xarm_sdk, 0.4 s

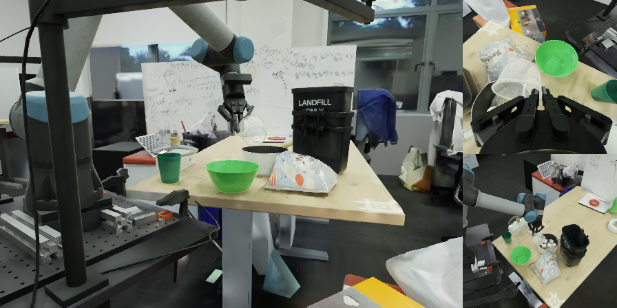R 539 -3 164, -29 -48 -83, -87 50 2, 6. Camera -204 -704 278, 70 69 -20, 70 -71 0
arm.set_servo_cartesian([539.1, -3.4, 164.1, 178.8, -33.9, -119.3])
arm.set_gripper_position(60)

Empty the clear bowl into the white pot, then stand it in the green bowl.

arm.set_servo_cartesian([478.9, -27.9, 174.3, 183.7, -1.0, -124.0])
arm.set_gripper_position(3)
